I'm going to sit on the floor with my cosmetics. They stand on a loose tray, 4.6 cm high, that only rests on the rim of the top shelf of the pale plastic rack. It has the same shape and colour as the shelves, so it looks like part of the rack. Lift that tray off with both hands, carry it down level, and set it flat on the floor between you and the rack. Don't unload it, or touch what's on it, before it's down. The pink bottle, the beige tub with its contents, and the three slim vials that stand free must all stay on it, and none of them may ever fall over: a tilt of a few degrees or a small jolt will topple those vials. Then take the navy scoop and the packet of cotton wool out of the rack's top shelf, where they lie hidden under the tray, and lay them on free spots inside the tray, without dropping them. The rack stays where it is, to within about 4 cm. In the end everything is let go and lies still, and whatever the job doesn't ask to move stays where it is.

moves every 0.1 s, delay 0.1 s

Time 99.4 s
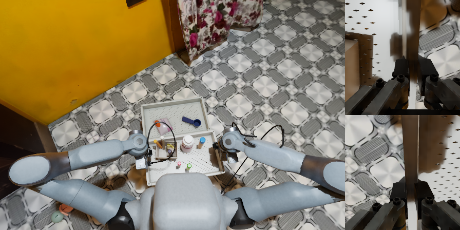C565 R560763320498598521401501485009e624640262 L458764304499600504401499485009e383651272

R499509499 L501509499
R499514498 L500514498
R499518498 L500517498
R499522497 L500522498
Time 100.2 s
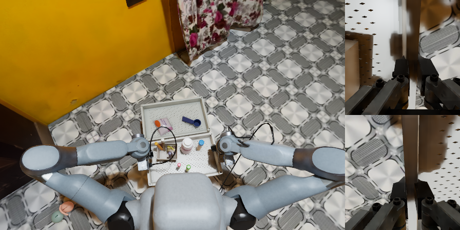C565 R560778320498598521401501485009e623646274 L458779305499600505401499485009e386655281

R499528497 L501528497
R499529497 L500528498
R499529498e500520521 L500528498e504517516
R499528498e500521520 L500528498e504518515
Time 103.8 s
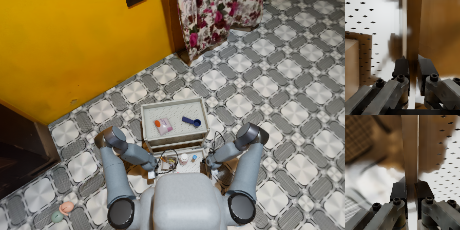C565 R561867319498598520401501486009e594710318 L459868304499600504401500485009e420712316

R498507500 L498506501
R498504499e487500506 L499504499
R498504499e485500507 L499504499e510499503
R499504500 L500505499e512500504
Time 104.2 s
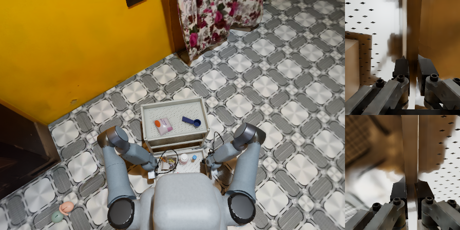C565 R561869319498598520401501486009e592711319 L459870303499600503401500485009e422713317

R499504501 L499504501
R498504500 L498503501
R498503499e488500505 L499502499
R498502498e488499505 L499501499
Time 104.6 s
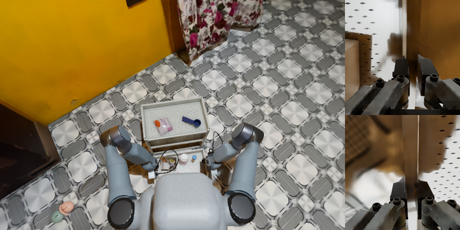C565 R561871320498598521401501486009e589711319 L459871304499600504401500485009e424713318

hold
hold
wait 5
R499500499500499500528 L499501499500500500528
R499500499500499500528 L499501499500500500528
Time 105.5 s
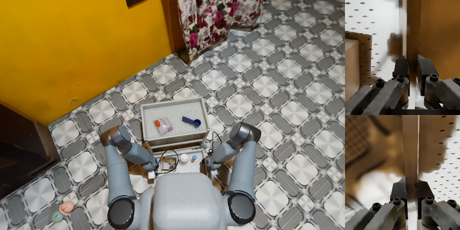C565 R560871320498598521401501485013e587711320 L459871304499600504401500485012e425713318

R500500499500500500522 L499500499500500500522
R504501500500501499506 L499500500500500500507
R503501500
R503500500
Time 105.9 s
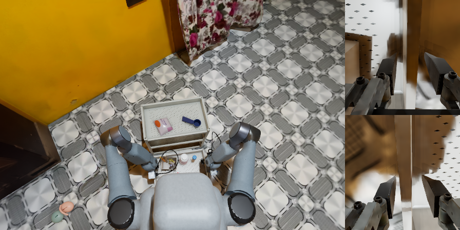C565 R559870320497598521401500485034e587711321 L459872304499600504401500485035e424713318

R502500500
hold
R501493500 L500493500
R501486500 L500485500
R500469500 L500469501
R499457500 L499457500
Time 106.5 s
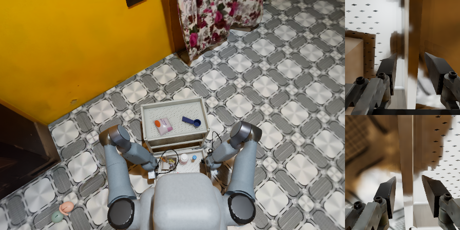C565 R560865319498598520401501485034e588705321 L459865304500600504401500485035e423707318

R498447501 L500447500
R498442500 L500442499
R497440500 L501440500
R497440499 L501440499
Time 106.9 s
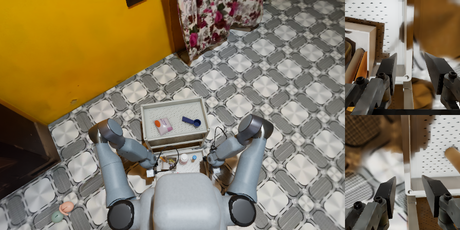C565 R560843320498598521401501485034e593685319 L459843305500600504401500485035e418688317

R497440499 L502440499
R497440500500499501500 L503440500
R495440501500494501500 L504440501500498500500
R495440501500490500500 L505440502499496499500
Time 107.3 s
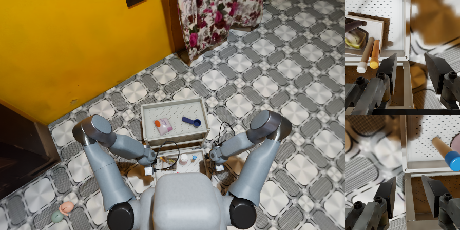C565 R559819320497598520402500482034e597662311 L460819305499600503401499483035e411668310

R495440502500486500500 L507440503499495499500e474458468
R495440502501484500500 L507440505500495499500e474463465
R495440504501484499500 L510440505499495499500
R494441503500484499500e505453447 L510440506499495499500
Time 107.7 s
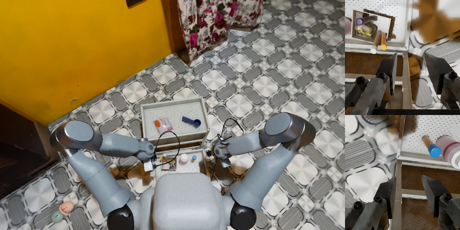C565 R556795319493598517408500461034e598639296 L462795304499600499403499475035e404652297

R492440505501484500500e508460442 L512441510500495499500
R489440506502484501500 L512442510500495499500
R486443513502484500500 L515446521501495499500e491485477
R483445520501484500500 L517450532501494499500e498490488
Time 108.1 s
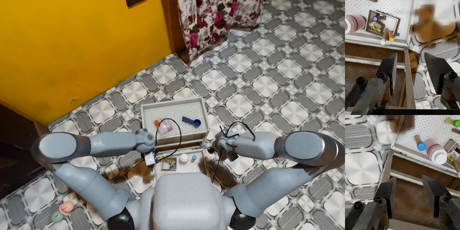C565 R552772320489598514420499440034e599625278 L466773308500600497405499467035e401641287

R483459528502486500500 L517466537500495499500
R484472533503489500500 L514479539501496499500
R484479529501490499500e474489507 L511486535500496500500
R489486520500494499500e470487506 L507491523
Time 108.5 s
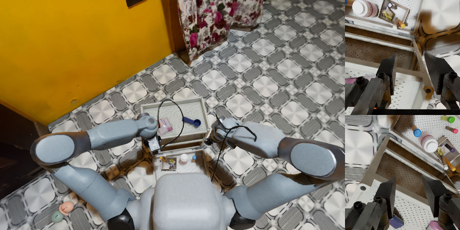C565 R545759330486598512432500426034e595620272 L471762322502600497408500461035e403639287

R490492524501493499500 L508495525499497500500
R486495529500491500500 L509497529498496500500
R483494534500490500500e476501523 L510497537500496500500e512510519
R488496524501494500500e477498514 L507498525e506509513
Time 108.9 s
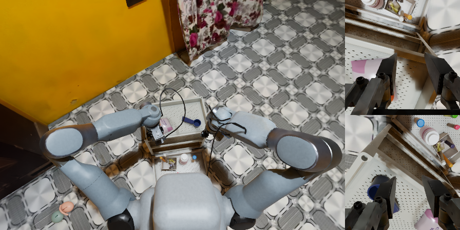C565 R538756340485598510442499418034e586619278 L474760333502600496410500457035e408640292

R490499525501495499500 L507501525499498499500
R486502527499493500500 L508503531499497500500
R483502533500492500500 L509503536499496500500
R489502524501495500500 L507502524
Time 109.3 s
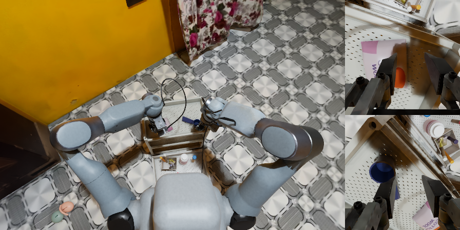C565 R533757350485598509450500413034e579621286 L477761345503600495411500454035e412643298

R490503521 L505503521
R490504519500498500500 L505504520
R490504519 L505504520
R493503516 L504503516
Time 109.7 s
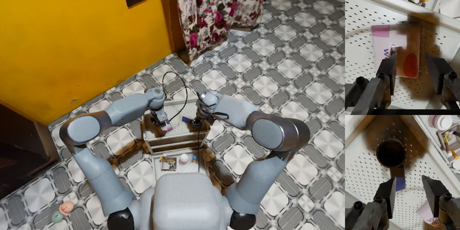C565 R529758358484598509453501412034e575624292 L479762353503600495412500453035e417646303

R494502512 L504502512
R496501509 L503501508
R497501507 L502501507
R497502506e502506506 L502501506
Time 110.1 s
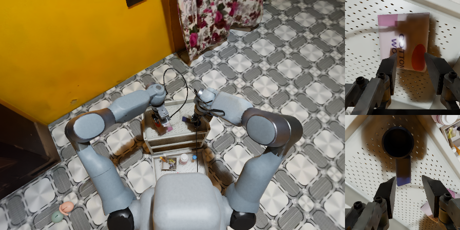C565 R527759362484598509453501412034e574626295 L480763358503600495412500453035e419648305

R497502505e503506506 L502502505
R497501505 L502501504
R498501506 L501501504
R498501506 L502501504
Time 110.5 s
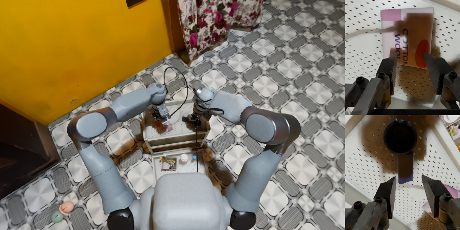C565 R526759364484598509453501412034e574627297 L480764360503600495412500453035e421649306

R498501504 L501501503
R499500502
hold
hold
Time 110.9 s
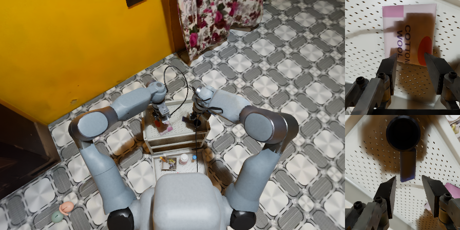C565 R525759365484598509453501412034e573628298 L480764361503600495412500453035e421649307

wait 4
R500503500500500500516 L501503500500499500540
R499505500500500500516 L500505500500499500540
R499511499500500500511 L500511499500500500540
R499515499 L500515500500500500537
